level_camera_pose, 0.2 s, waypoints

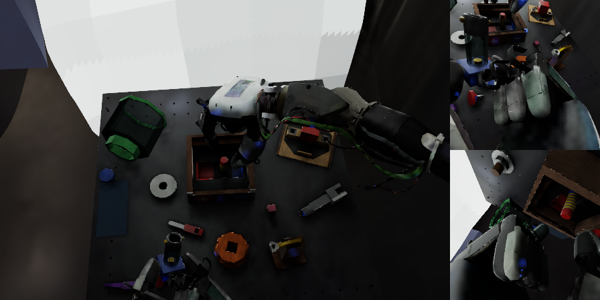R 0 605 348, -54 64 -54, 71 0 -71, 38, tips 40 101 67, 42 38 74, 23 74 2, 36 73 -13, 47 71 -29. L -79 572 141, -41 34 85, 90 32 31, 32, tips 35 -100 77, 32 -40 80, 25 -73 17, 41 -70 5, 56 -67 -8. Camera 690, 0 86 50, 100 0 0
R500651337446564446571500429038t500500500i500500500m500500500r500500500l500500500 L480643285459534585590532531032t500500500i500500500m500500500r500500500l500500500

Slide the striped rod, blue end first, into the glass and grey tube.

R500654337445564446570500429035t500501500i500499500 L480643285459534585590532531000
